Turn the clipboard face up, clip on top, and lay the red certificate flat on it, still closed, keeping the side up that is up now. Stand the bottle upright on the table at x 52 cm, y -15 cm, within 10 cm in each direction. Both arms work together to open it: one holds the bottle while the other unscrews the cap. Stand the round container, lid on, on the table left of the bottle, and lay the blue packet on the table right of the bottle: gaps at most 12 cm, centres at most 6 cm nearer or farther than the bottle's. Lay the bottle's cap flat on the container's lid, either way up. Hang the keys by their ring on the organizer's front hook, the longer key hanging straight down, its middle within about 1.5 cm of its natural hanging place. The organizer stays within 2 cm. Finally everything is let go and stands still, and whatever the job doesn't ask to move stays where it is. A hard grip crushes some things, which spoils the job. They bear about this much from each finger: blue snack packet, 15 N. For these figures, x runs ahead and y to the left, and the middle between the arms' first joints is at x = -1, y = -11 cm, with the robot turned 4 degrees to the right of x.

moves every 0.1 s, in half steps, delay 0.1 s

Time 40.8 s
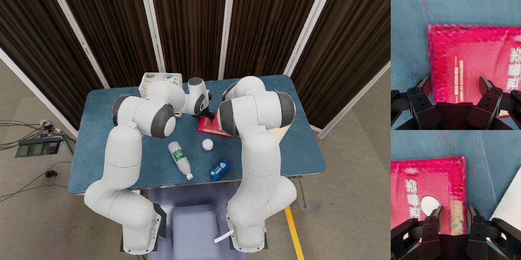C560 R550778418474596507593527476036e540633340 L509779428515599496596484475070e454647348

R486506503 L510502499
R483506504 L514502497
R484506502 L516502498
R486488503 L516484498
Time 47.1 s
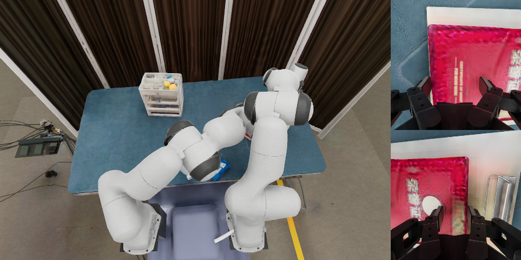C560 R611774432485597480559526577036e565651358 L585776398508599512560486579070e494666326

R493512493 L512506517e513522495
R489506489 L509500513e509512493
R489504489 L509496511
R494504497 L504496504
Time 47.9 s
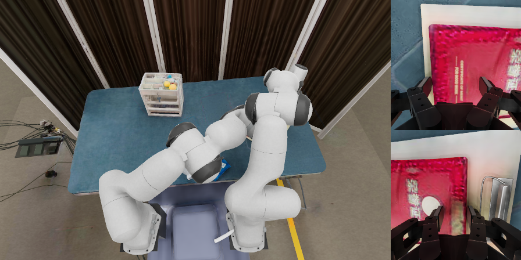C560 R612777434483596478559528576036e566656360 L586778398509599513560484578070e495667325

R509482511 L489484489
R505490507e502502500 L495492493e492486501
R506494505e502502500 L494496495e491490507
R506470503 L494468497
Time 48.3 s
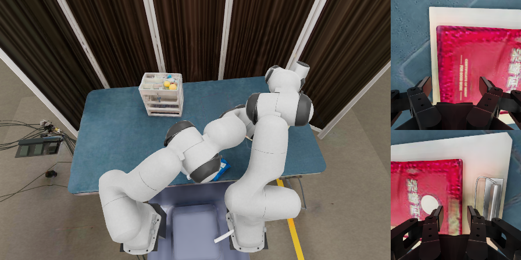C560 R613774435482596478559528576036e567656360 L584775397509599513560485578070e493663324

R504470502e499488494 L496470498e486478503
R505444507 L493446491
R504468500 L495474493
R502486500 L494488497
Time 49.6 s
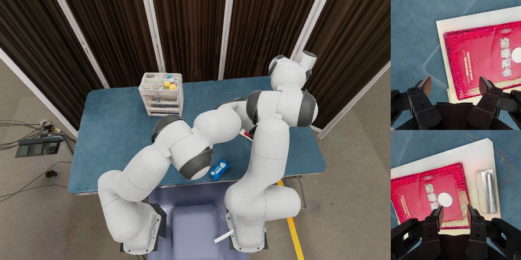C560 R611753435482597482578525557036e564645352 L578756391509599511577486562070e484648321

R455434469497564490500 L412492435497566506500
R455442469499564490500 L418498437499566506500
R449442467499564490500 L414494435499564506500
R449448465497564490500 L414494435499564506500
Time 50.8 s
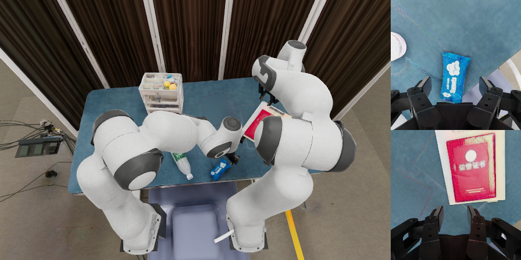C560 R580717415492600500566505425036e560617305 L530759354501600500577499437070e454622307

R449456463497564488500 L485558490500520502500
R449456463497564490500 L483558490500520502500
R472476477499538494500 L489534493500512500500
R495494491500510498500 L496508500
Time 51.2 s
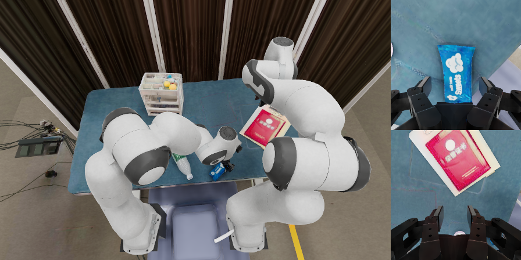C560 R569708408500600501525501403036e562616293 L526771351499600500567500425070e458624311

R508506499 L500494502
R504502502
R498500504
hold
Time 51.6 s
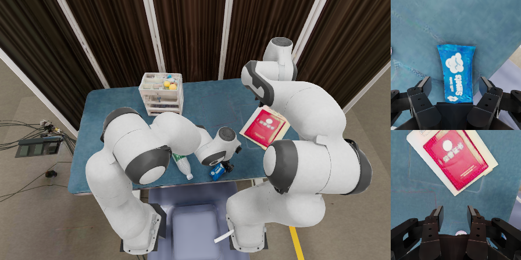C560 R570709408500600500525500403036e562616291 L526770352500600500567500425070e458624311

hold
hold
hold
hold
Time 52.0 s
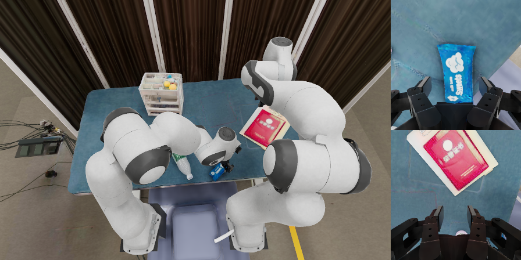C560 R570709408500600500525500403036e562616292 L526770352500600500567500425070e458625311

L502518498
L504538498500498500500
L506546499
L506538503
L504522504
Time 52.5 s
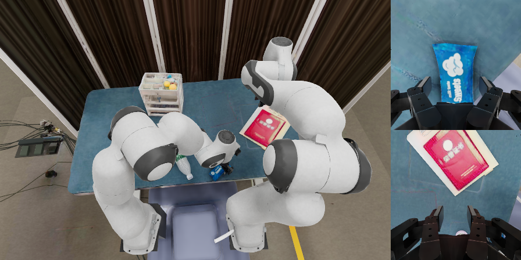C560 R570709408500600500525500403036e562616292 L526778351500600499567499426070e462627314

L502520502
L502516502
L504508502
L504500504
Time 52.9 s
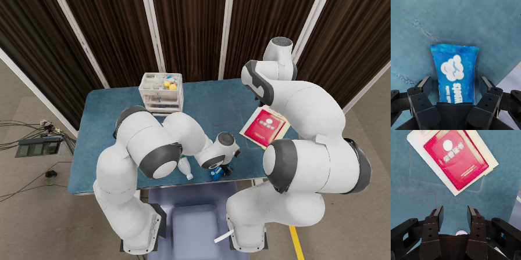C560 R570709408500600500525500403036e562616292 L526780351500600499567499426070e464629316

hold
hold
hold
L500500500500498500480
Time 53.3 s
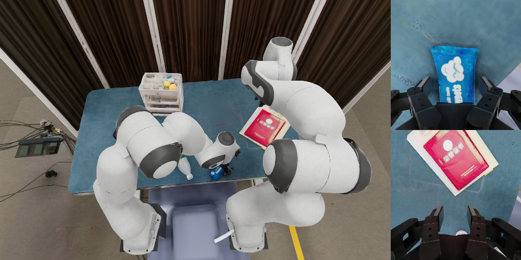C560 R570709408500600500525500403036e562616292 L527780351500600500567500426070e464629316

L500500500500498500480
L500500500500500500484
L500500500500500500493
hold
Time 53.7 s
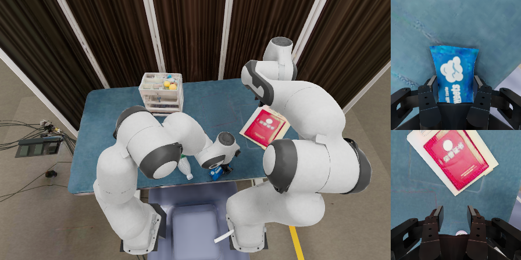C560 R570709408500600500525500403036e562616292 L527780351500600500568500426050e464629316

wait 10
L499466514500514500500
L495432530500526500500
L490420559500546500500
L485436573498560502500
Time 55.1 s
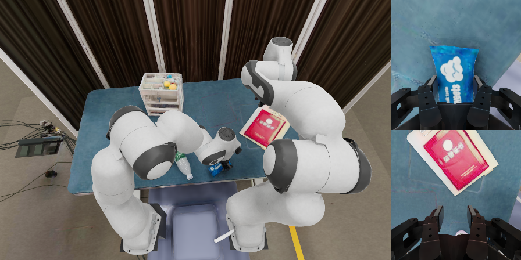C560 R570709408500600500525500403036e562616292 L526772356500600500556500417050e460627315

L488474579498566500500
L490484581498566500500
L490490579500566500500
L488494581500564500500
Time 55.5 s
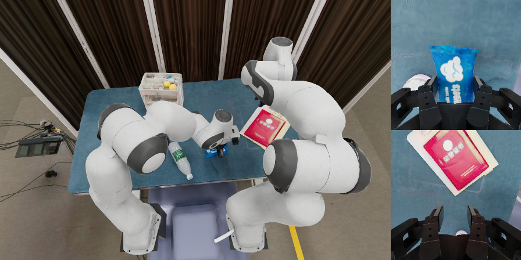C560 R570709408500600500525500403036e562616292 L523765374499600500505500400050e455626319

L490496583498564500500
L490498583498566500500
L492496584500566500500
L490496583500566500500
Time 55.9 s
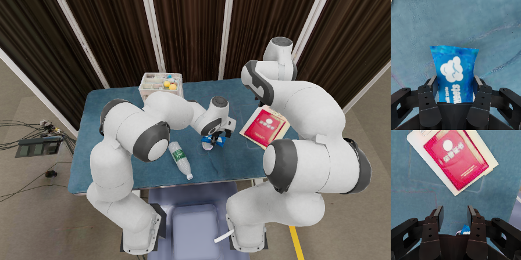C560 R570709408500600500525500403036e562616292 L521764389500600500463500407050e454629326

L488498581498566500500
L489500585498564500500
L490504583500564500500
L490508581500566500500
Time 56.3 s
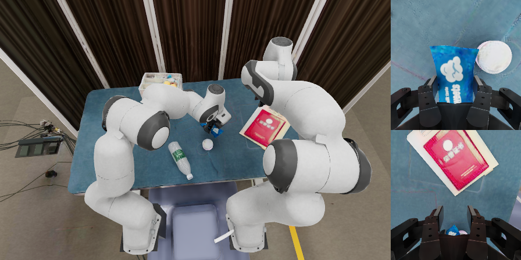C560 R570709408500600500525500403036e562616292 L518765406500600500424500435050e453634335

L493522570498556500500
L492534561498548500500
L498554536500530500500
L502562516500512498500
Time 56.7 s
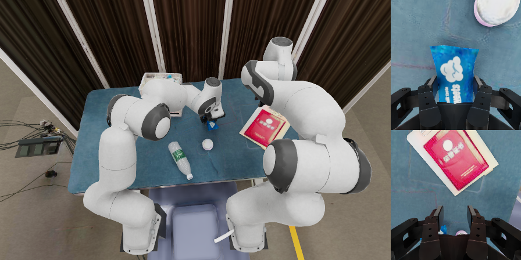C560 R570709408500600500525500403036e562616292 L516771420499600499405499468050e452642345

L504548504
L502528504
L499504506
L502498504
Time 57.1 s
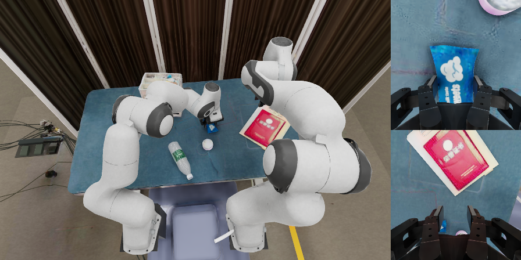C560 R570709408500600500525500403036e562616292 L516780421500600499404500471050e453648349

hold
hold
L500498502502500500535
L500498502502500500535
L500498502502500500532
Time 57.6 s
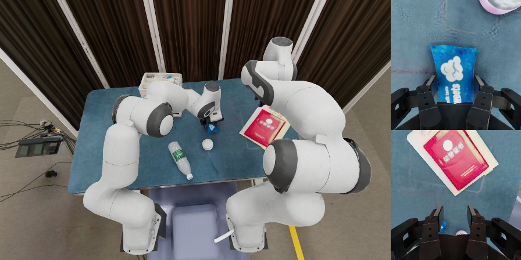C560 R570709408500600500525500403036e562616292 L516779421500600499404500471058e453648349

L500498500500500500523
L500498500500500500513
hold
hold
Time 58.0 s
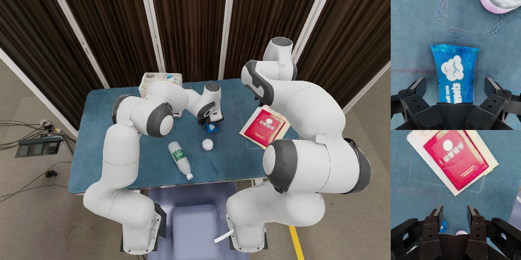C560 R570709408500600500525500403036e562616292 L516779421500600500404500471085e453647349

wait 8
L498464498
L498428498
L481394474500498500500
L463394452500496500500
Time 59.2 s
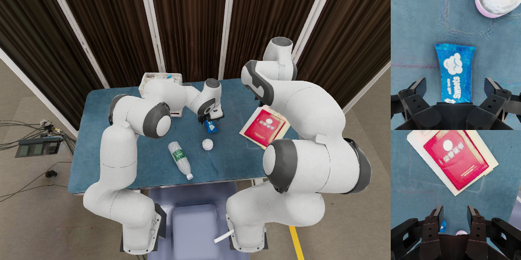C560 R570709408500600500525500403036e562616292 L515766420499600500404500471085e450640343

L438426419500494500500
L427448406500492500500
L420474393500492498500
L420484393502492498500
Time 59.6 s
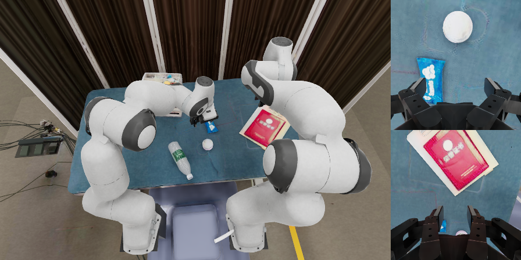C560 R570709408500600500525500403036e562616292 L503755404499600500406498466085e443627327

L416490395502490498500
L420490395500490498500
L425492402500492498500
L431496411502494498500
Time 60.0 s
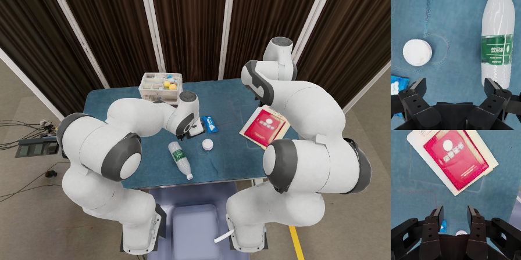C560 R570709408500600500525500403036e562616292 L486752383499600500409499459085e438618305

L445510426502494498500
L452520437500494498500
L466536456
L475542469502498498500
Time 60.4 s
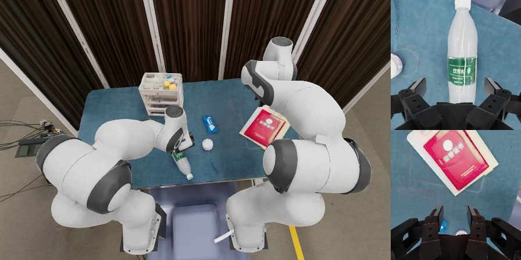C560 R570709408500600500525500403036e562616292 L473756366499600499411498455085e435616290

L491528485
L500510496
L505496507
L504498502
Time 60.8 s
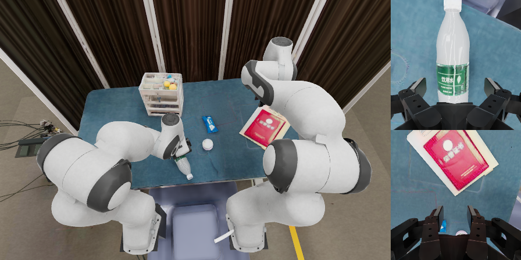C560 R570709408500600500525500403036e562616292 L471760364499600501411499454085e435616290

hold
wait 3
L504522502
L508546501498500498500
L508564503
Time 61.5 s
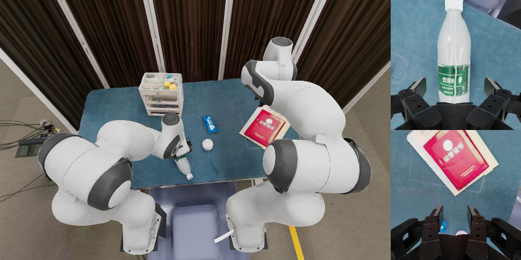C560 R570709408500600500525500403036e562616292 L472762364499600500411500454085e436616293

L504562504
L499544506
L500536504
L500518504
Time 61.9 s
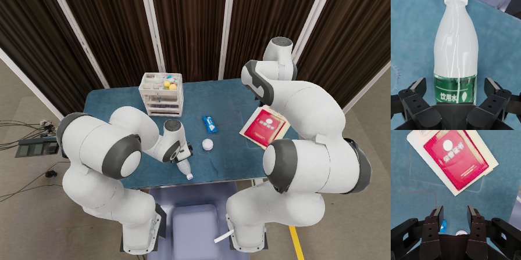C560 R570709408500600500525500403036e562616292 L473773364500600499411500454085e438618308

L500506502
hold
hold
hold
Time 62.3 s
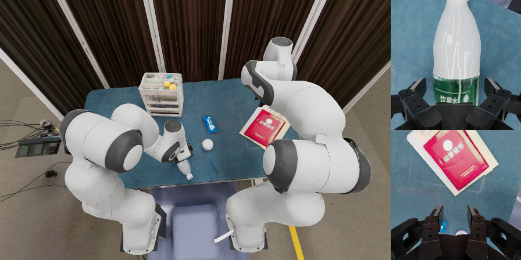C560 R570709408500600500525500403036e562616292 L473775365500600500411500454085e438619312

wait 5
L498502502500500500460
L498502500500500500460
L500502500500500500460
L502502500500500500460
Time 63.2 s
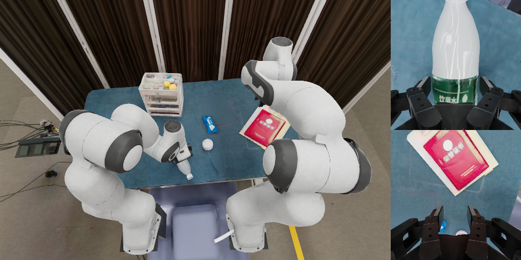C560 R570709408500600500525500403036e562616292 L472775365500600500411500454067e438619311

L502502500500500500460
L502502500500500500460
L502502500500500500460
R500500500500500500514 L502470502
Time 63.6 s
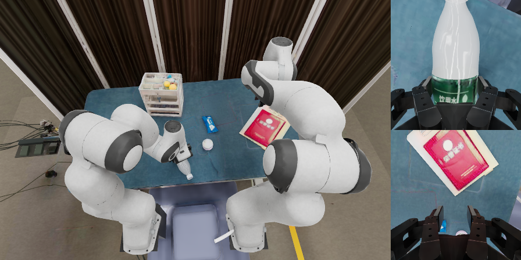C560 R570709408500600500525500403036e562616292 L472775365500600500411500454061e438619310

R500500500500500500514 L502440502498500498490
R500500500500500500511 L508414521487488489490
L513414535474478481490
L521436552465472472490
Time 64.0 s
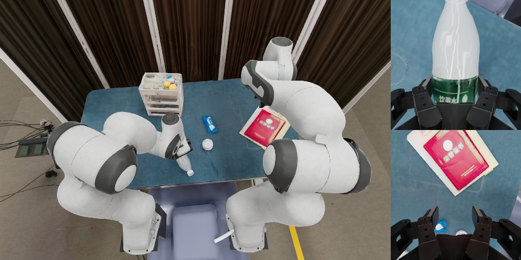C560 R570709408500600500525500403050e562616292 L473763366504600494414501448061e437617300

L522448559465470470490
L525460553465470466490
L525462551465470466490
L524468557470468463490
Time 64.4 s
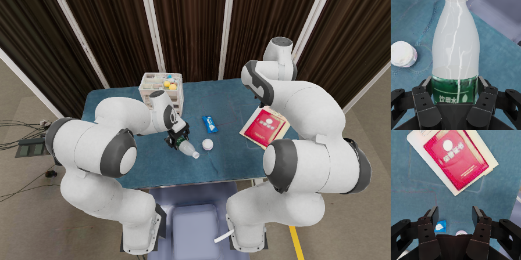C560 R570709408500600500525500403050e562616292 L477754377528592473429501430061e434618308

L524472559474468461490
R449492505 L527480555476468459490
R400484510 L527482555476470459490
R366484513 L526484557478470456490
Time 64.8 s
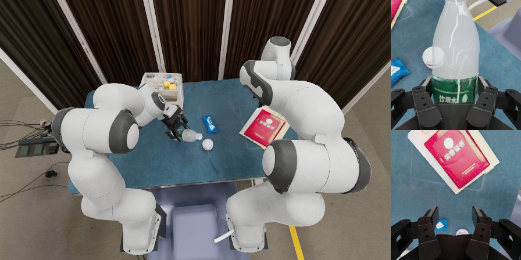C560 R565708409500600501525501403050e561616292 L481751388558575467449502414061e432622322

R376490512 L526486559483468454490
R390500513 L524490559486468454490
R382500514 L526490559488468455490
R378498514 L526488559491468453490
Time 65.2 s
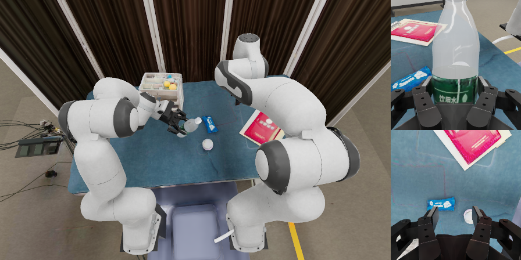C560 R535707412500600500525501403050e556616297 L486750401586545477474502403061e427631337

R380498516 L524490561493466451490
R384500516 L522492561495466451490e458552556
R386500515 L522492561497468451490e458558554
R396504512 L517504552498474460490
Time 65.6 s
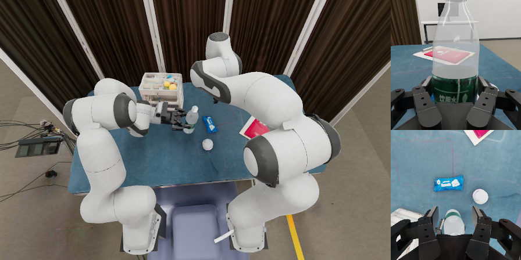C560 R513707415500600501525501403050e551616303 L490751411598517496496501400061e422640347

R408508511 L514516542499480470490
R427520509 L510518523502490484490
R439528508 L505508511503496492490
R455538506 L498498504
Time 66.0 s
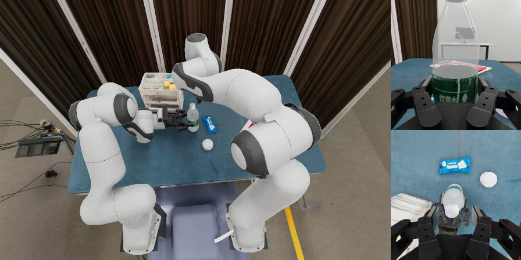C560 R495710416500600500525500403050e544618310 L492756417600500507507499400061e418650356

R463540506 L498502504
R479524504 L498502504
R492506501 L498502504
R502492498 L500502504
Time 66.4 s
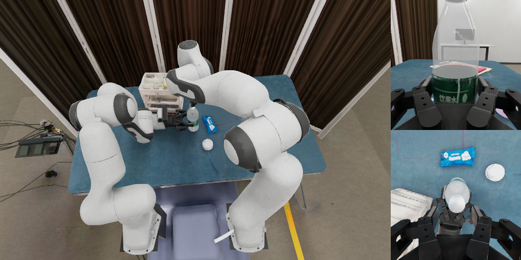C560 R489717418500600501525501403050e540620314 L492756417600499507507499400061e417651356

R502494498 L500502504
L500502504
L500502504
L500502504
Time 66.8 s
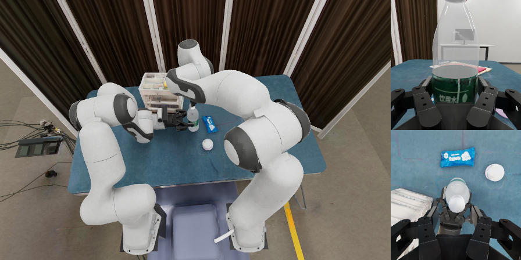C560 R489716417500600500525500403050e540620314 L492756417600499507507499400061e417651356

L500502504
R502516496498500500500 L500502504
R503532494 L500502504
R502540498 L500502504
R500534504 L500502504
R500526502 L500502504
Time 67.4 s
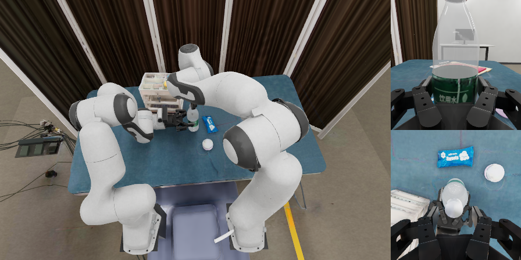C560 R490722416500600499525499403050e540620315 L492756417600499507507499400061e417651356

R500526502 L500502504
R500518502 L500502504
R500508504 L500502504
L500502504
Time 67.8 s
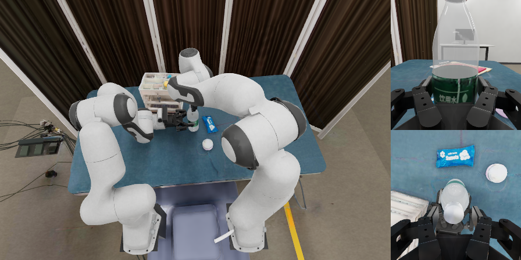C560 R490726416500600499525499403050e539620316 L492756417600499507507499400061e417651356

L500502504
L500502504
L500502504
L500502504
L500502504
R500502500500500500460 L500502504
R500502500500500500460 L500502504
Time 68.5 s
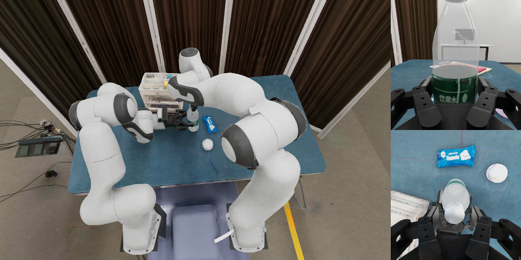C560 R490726417500600499525499403046e539620316 L492756417600499507507499400061e417651356

R500500500500500500460 L500502504
R500500502500500500463 L500502504
R500500500498500500472 L500502504
R500500500498500500472 L500502504
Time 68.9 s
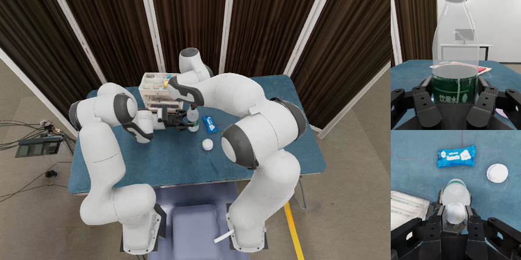C560 R490726417500600500525500403028e539620316 L492756417600499507507499400061e417651356

R500500500500500500472 L500502504
L500502504
L500502504
L500502504
L500502504
L500502504
L500502504
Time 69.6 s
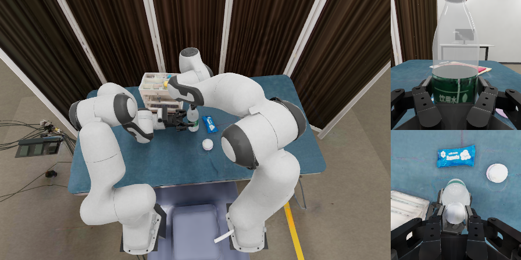C560 R490726417500600499525499403028e539620316 L492756417600499507507499400061e417651356

L500502504
L500502504
R500500500500462500490 L500502504
R500500500500426500490 L500502504
R500500500498414500490 L500502504
R500500500498414500490 L500502504
R500500500498414500490 L500502504
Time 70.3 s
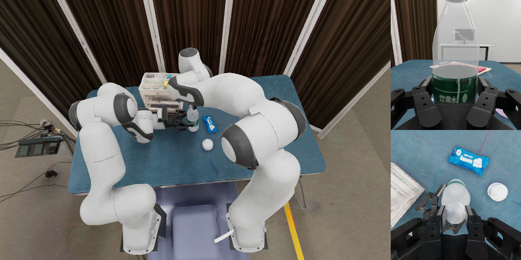C560 R490726417501600500570499428028e539620316 L492756417600499507507499400061e417651356

R500502500498414502490 L500502504
R502500500498414502490 L500502504
R502498500498414502490 L500502504
R502496500500414500490 L500502504
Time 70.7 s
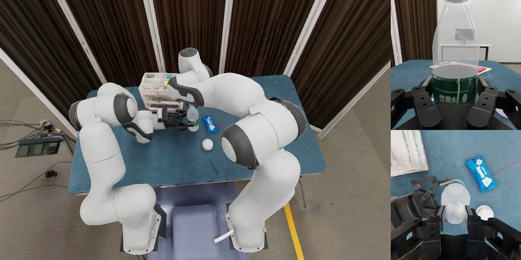C560 R490725417501600500599499486028e539620316 L492756417600499507507499400061e417651356

R502496498498414500490 L500502504
R502498498498414500490 L500502504
R502498498498414502490 L500502504
R502500498498414502490 L500502504
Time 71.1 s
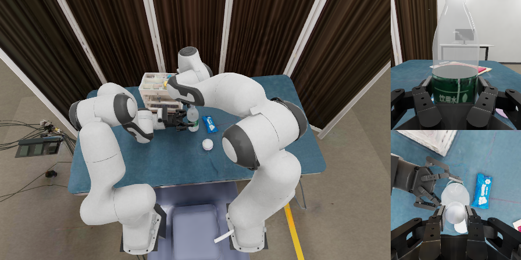C560 R490724417501600500587499548028e539620316 L492756417600499507507499400061e417651356

R502498500498414502490 L500502504
R502484500498426500490 L500502504
R502472500498438500490 L500502504
R502454500498454500490 L500502504
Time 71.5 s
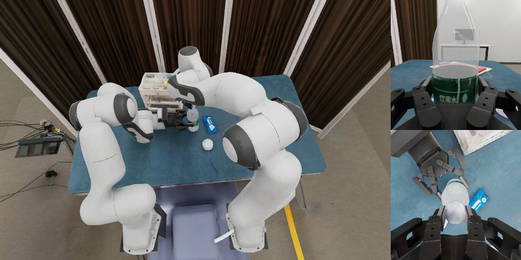C560 R490723417501600500546500589028e540620315 L492756417600499507507499400061e417651356

R502446500500466502490 L500502504
R502466500500482502490 L500502504
R500488498 L500502504
R500506500 L500502504
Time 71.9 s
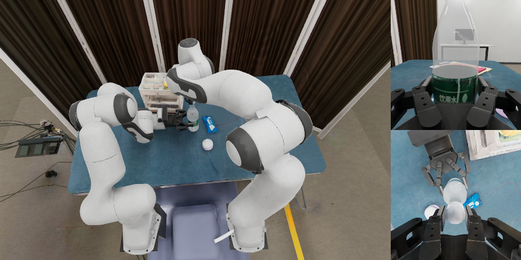C560 R490715417500600500527500596028e541619313 L492756417600499507507499400061e417651356

L500502504
R500498504 L500502504
L500502504
L500502504
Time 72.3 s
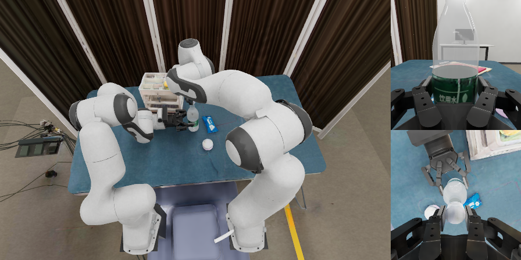C560 R490715417500600500527500596028e541619313 L492756417600499507507499400061e417651356

L500502504
L500502504
L500502504
L500502504
L500502504
R533470531 L500502504502498500524
R566440565 L500502504502498500524
R588418587 L500502504502498500524
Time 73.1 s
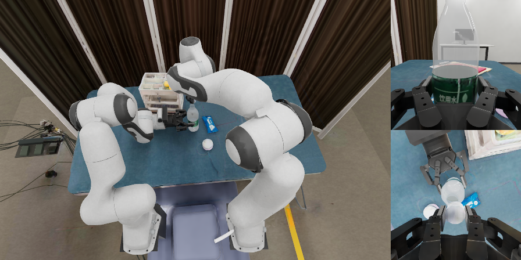C560 R496710423500600500527500596028e542620315 L492757417600500507507500400068e417651356

R580424582 L500498502500500500517
R534462544 L468494499500500500508
R509490513 L434496493
R493506493 L408492479503506506500
